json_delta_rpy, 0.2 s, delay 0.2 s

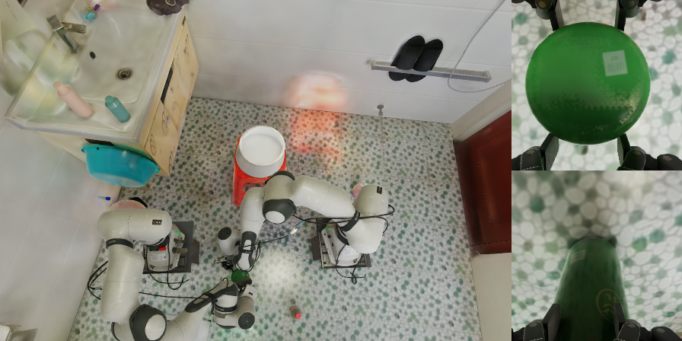R -141 94 172, -41 -11 -91, 27 -96 -1, 55. L -245 66 168, 32 9 -94, 27 -96 0, 59. Camera -183 -12 1727, 37 -1 -93, -3 -100 0

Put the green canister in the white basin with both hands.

{"right": {"position": {"x": -5.2, "y": -1.8, "z": 0.1}}, "left": {"position": {"x": 5.0, "y": 2.0, "z": -0.2}, "rotation": {"roll": -0.1, "pitch": -0.1, "yaw": 0.0}, "grip": 0.67}}
